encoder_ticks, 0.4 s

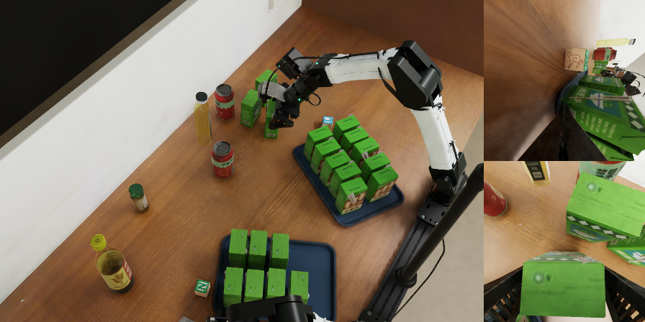R joints -1 123 91 -28 -15 -24, 518 -205 73, 45 24 -86, 47 -88 0, 89. L joints 44 128 64 -50 60 28, 301 339 19, 46 -76 -46, 23 -40 89, 0. Camera 78 580 1101, 33 -47 -82, -82 -58 0
2041,3448,3080,1725,1879,1771,89,2546,3501,2772,1484,2728,2365,0

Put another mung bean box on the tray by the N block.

2042,3449,3085,1721,1880,1773,49,2546,3509,2761,1504,2665,2361,0
